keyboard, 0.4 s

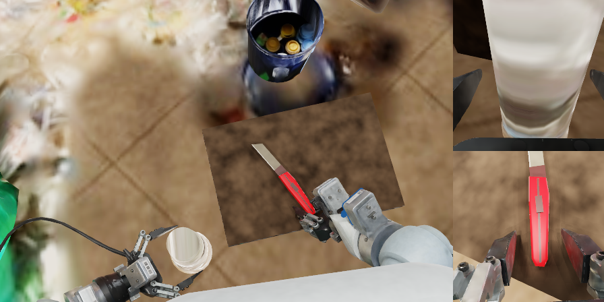R 146 1043 155, -39 83 41, 79 7 61, 46. L -72 1115 76, 80 34 48, 51 1 -86, 97. Camera 1202, 0 97 23, 100 0 0

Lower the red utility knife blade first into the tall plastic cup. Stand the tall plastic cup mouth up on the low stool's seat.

R> f1 w1 x45 L> f1 w2 x52
